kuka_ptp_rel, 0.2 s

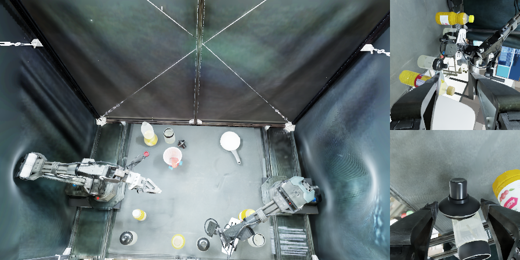R joints 32 15 18 8 72 50, -208 -212 64, 2 -30 -96, 94 -33 13, 55. L joints -3 -45 46 -15 27 -73, -50 154 300, -18 -87 -46, -10 -45 89, 41. Camera -221 8 1250, 44 -1 -90, 3 -100 2

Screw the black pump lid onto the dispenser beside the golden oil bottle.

R: PTP_REL {A1 -1.57, A2 -0.75, A3 -1.24, A4 -3.94, A5 -1.24, A6 -0.60}
R: GRIP(33.8)
L: PTP_REL {A1 -2.67, A2 1.14, A3 2.79, A4 9.14, A5 -4.86, A6 -8.91}
L: GRIP(40.1)
